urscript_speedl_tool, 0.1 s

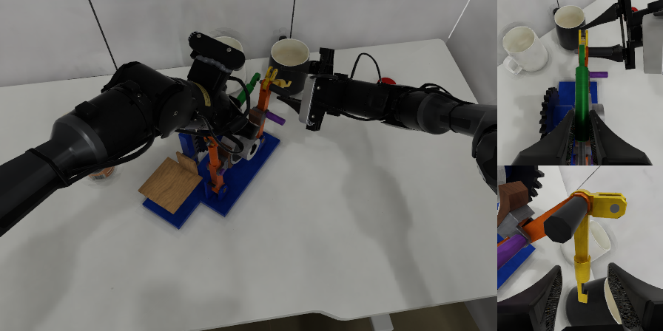R 71 564 507, -78 35 52, 13 -73 67, 47. L -28 484 379, 32 78 53, 84 2 -54, 14. Camera 687, 0 86 50, 100 0 0

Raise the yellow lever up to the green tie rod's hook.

speedl(in_tool([0.002, 0.001, 0.013, 0.00, 0.00, 0.00]), a=5) # right
rq_move(137) # right
speedl(in_tool([0.000, 0.000, 0.000, 0.00, 0.00, 0.00]), a=5) # left
rq_move(255) # left
